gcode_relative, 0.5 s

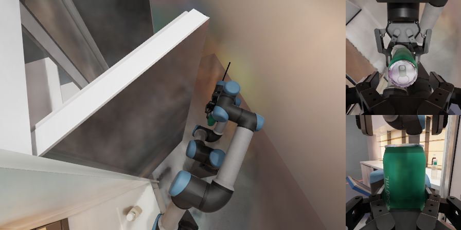R 126 -480 489, -12 99 0, 99 12 -1, 59. L 124 -487 585, 0 0 -100, -99 -12 0, 85. Camera 200 10 1546, 16 -35 -92, -91 -42 0

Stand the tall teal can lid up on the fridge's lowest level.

T1 G91 G1 X0.0 Y0.0 Z0.0 A0.0 B0.0 C0.0 S19.2
T2 G91 G1 X-0.2 Y-0.1 Z6.5 A0.0 B0.0 C0.0 S84.8
